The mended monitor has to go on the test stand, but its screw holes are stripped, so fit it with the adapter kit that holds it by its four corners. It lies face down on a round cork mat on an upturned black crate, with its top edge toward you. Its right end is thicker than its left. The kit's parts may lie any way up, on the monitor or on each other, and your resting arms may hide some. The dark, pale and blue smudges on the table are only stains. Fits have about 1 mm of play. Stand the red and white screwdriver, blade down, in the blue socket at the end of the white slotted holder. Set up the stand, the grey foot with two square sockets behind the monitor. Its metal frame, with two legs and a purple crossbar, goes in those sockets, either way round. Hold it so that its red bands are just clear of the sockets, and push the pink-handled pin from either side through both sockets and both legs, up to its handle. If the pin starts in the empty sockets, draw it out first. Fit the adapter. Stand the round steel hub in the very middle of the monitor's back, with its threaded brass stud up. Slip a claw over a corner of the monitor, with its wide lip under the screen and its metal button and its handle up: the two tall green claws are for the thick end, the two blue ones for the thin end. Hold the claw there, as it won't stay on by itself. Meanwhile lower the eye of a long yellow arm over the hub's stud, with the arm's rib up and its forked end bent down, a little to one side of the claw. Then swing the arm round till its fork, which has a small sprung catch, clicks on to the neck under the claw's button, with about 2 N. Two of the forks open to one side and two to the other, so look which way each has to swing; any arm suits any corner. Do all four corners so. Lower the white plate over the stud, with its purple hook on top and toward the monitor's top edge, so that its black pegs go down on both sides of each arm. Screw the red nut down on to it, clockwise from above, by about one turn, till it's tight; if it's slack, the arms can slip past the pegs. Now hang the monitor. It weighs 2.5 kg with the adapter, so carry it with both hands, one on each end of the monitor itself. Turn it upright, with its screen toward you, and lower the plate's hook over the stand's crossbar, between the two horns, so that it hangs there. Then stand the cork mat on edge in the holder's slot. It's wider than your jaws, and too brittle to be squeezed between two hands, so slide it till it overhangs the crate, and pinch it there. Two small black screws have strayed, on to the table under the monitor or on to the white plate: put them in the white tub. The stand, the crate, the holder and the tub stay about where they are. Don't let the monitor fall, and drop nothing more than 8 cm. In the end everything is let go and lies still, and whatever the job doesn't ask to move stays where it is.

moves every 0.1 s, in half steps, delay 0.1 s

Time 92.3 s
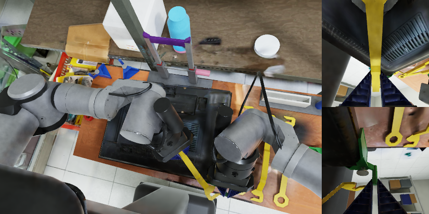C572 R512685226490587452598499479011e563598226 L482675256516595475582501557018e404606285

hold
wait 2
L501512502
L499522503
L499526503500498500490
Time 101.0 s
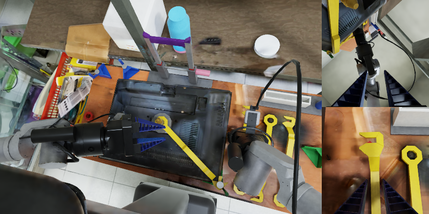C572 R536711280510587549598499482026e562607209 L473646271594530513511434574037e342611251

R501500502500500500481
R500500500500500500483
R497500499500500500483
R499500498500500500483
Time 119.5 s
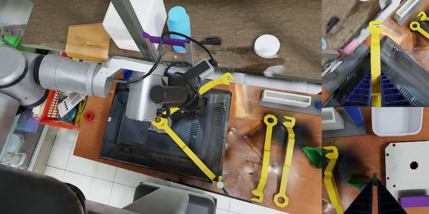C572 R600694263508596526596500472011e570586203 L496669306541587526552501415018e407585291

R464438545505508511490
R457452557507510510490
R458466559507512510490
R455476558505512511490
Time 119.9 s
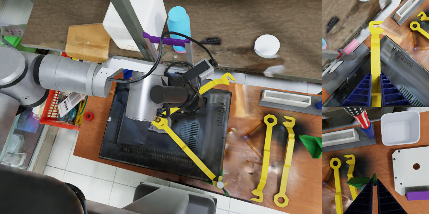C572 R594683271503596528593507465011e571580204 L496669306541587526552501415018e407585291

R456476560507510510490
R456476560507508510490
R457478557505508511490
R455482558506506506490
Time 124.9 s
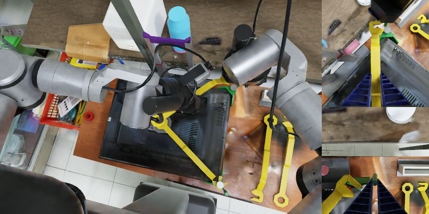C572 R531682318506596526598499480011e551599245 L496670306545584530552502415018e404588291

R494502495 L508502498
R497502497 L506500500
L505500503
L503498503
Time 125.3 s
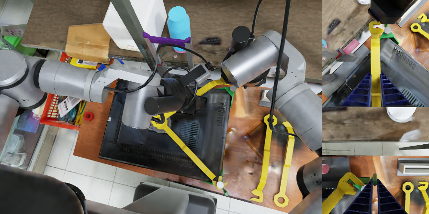C572 R531682317506596526598499480011e551599245 L496671306545584530552502415018e405588291

L501498504
L502502499501500497490
L501504497
L501508497
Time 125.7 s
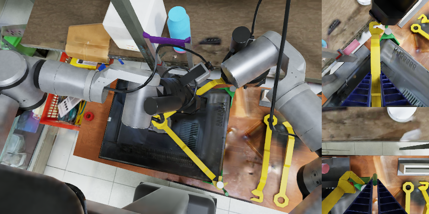C572 R531683317506597526598499481011e551599244 L496671306546584530552502415018e404588291

L501510497
L502512499
L502512499
L502512499
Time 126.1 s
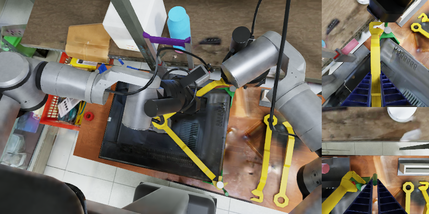C572 R531683317506596526598499481011e551599244 L496673306546584530552502415018e404590291

L502508499
hold
hold
hold
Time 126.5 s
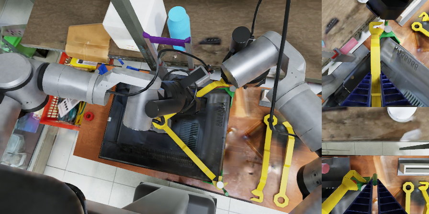C572 R531683317506597526598499481011e551599244 L496674306546584530552502415018e404591291

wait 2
L499512498501500497490
L497524497503500495490
L497522490501504497490
L500514487500508500490
L504508486500508500490
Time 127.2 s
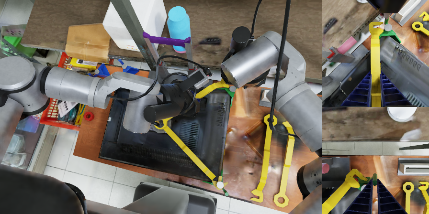C572 R531683317506597526598499481011e551599244 L496678305548582531551502414018e404593290

L504504486500508500490
L504502486500510500490
L504502486498510501490
L501502489498508501490
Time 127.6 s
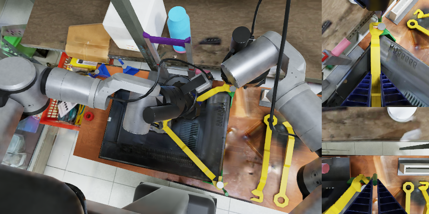C572 R531683317506597526598499481011e551599244 L497678303550582527545502411018e404593290

L503500495
L503498495500504500490
L504498492501506502490
L504498492
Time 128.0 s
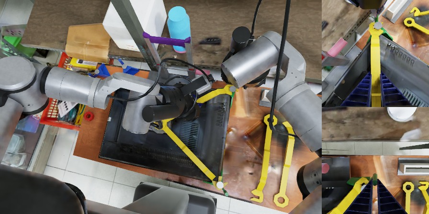C572 R531683317506597525598499481011e551599244 L498679301551582525543501410018e404593290

L504500492502506499490
L502500493
L502498493500504500490
L501500496
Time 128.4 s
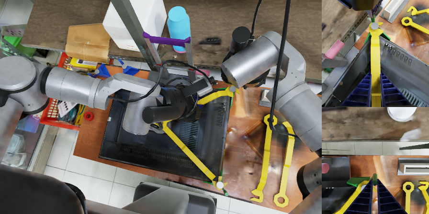C572 R531683317506597525598499481011e551599244 L498679300552582524540502408018e404593290

L501500496
L501500496
L501498496
L501498496
L501500496
L501500497
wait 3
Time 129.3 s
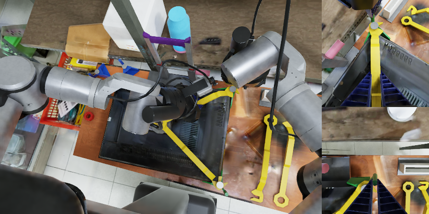C572 R531683317506597525598499481011e551599244 L498679300552582524539502408018e404593290

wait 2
R501500502500500500524 L501500497500500500521
R501500502500500500524 L501500497500500500522
R501500502502500499518 L501500502500500500516
L497500509
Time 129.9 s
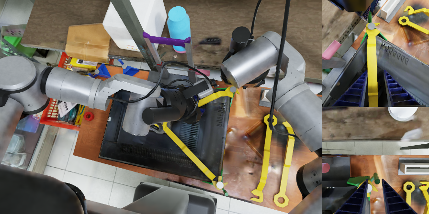C572 R530683317505597526598500481032e551599245 L499679299552582523538501408037e404593290

L495500510
L496500508
L499500504
R501474491 L486476496
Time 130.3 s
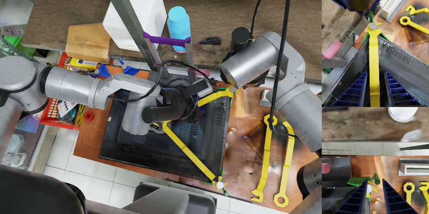C572 R530683317506596526598500481033e552599244 L498679300552582523539502408038e403592291

R497446484 L471454488
R503460468508500504500 L457454497501494497500
R510488453514500506500 L444466507501486497500
R513506448510500505500 L449480510500488500500
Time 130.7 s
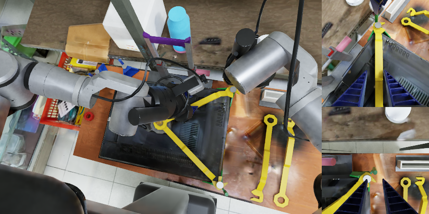C572 R532676312505595529598501480033e557596239 L491671300551582527543503410038e397588292

R508516451511498507500 L452490515500486500500
R516528449514500506500 L446498527502480499500
R521538439514500506500 L441502531502478499500e450520493
R518534438512500505500 L440502529502478499500e449520491
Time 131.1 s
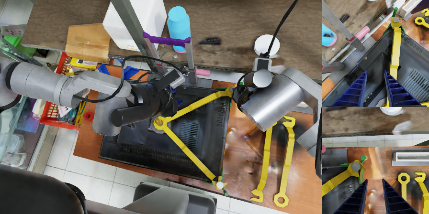C572 R536680302501592539598507480033e565594223 L479669306547581535555504416038e387587292

R522532437511502503500 L440502529499476498500
R521528439511500503500e513490427 L440500529499478498500
R525526438509500501500e510488430 L441502533501478497500
R529522439508502500500 L441504533501478497500
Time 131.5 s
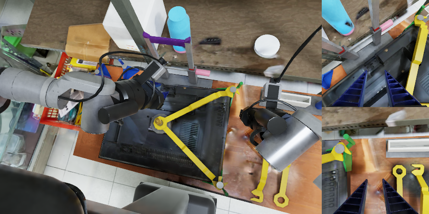C572 R541686290500588547597511480033e568591208 L467669313541580543568504427038e378589290

R529520439508502498500 L441504533501478497500
R528518437505502496500 L444504536500480494500
R532516435505502494500 L444506536500480492500e451512478
R533516439505502494500 L443506539500480494500e453514477
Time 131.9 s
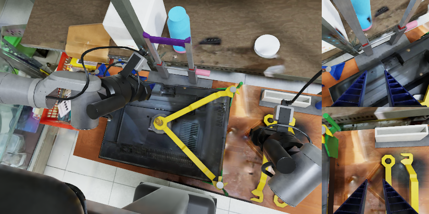C572 R548690277503585552597509479033e569587197 L454670321536579550579502439038e369590287

R531516438505502494500 L445510538498480492500
R533514437505502494500 L444512543499480490500
R533514437505502494500 L444514543500480492500
R533514439505502494500 L445520540500482494500
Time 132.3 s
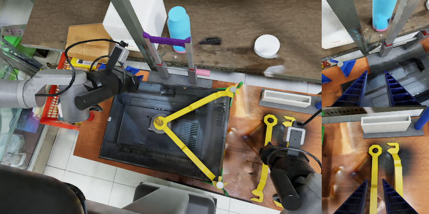C572 R555693265508583556598506479033e568584187 L443672330534577555587497451038e361591283

R533516439505502494500 L446524542503482495500
R534516441505502494500 L443528539503482497500
R529512451503504495500 L446534536504482499500
R525510461 L448540535504484501500
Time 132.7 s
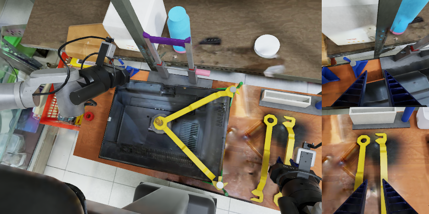C572 R562696253512580559598502478033e565584176 L432677338529574560593495462038e356593280

R522508468503502497500 L451542532503484501500
R515504481e482510468 L453540529503484503500e499536484
R504502492 L460536525505488503500e499536484
L466532519504488501500
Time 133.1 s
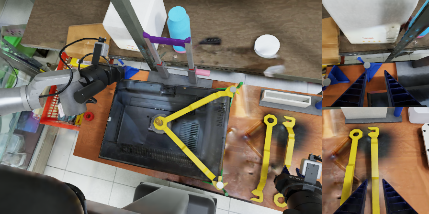C572 R565697248514579559597500477033e561585170 L422684345521572566596497473038e356599277

L472524517503490501500
L484516509
L486514509503496501500
L488514508
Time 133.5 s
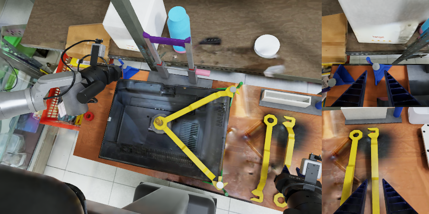C572 R565697248514579560597500477033e561585170 L417689348516571568598499478038e356602276

L487514506500496500500
L490510507
L493508504500496500500
L491508505
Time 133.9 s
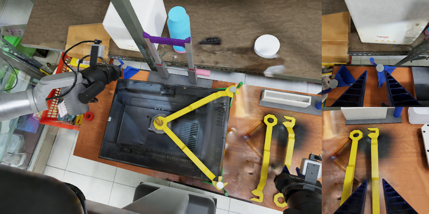C572 R565697248514579560597501477033e561585170 L415691350514571569598499480038e357604275

L493508504500498500500
L491508505503498501500
L496506501
L497506499
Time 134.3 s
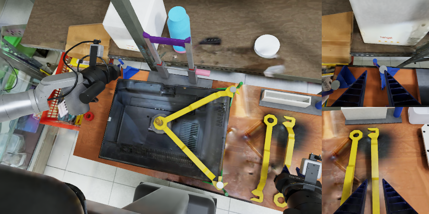C572 R565697248514579560597501477033e561585170 L413692351513570570598500482038e357605275

hold
hold
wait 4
R501512510500500500510 L503510510
R504526520500500500510 L505522522
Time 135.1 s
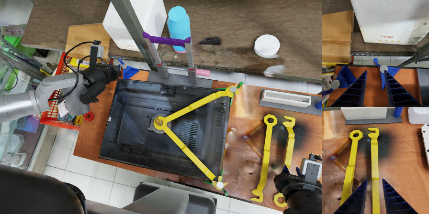C572 R565698248514579560597501477035e561586170 L413693351513570570598500482038e358605275

R505528524500500500506 L504524526
R504524520 L501522523
R503520516 L500518519
R501512510 L500510513500498500500
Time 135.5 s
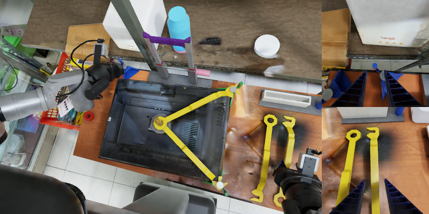C572 R566703252514579559597501476043e562591173 L414698356513570570598500482038e362608276

R500510508 L499508511
R500510508 L503508510
R500510508 L501506510
R500510508 L500506508
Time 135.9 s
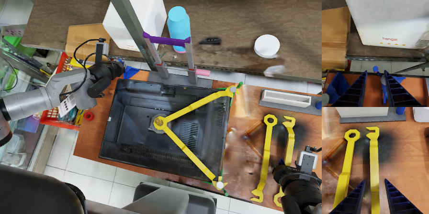C572 R567705254514579559597500476043e562593175 L414700358512570570599500483038e364610276

R500510508 L500506508
R500508508 L502508508
R500506506 L502504508
R499504504
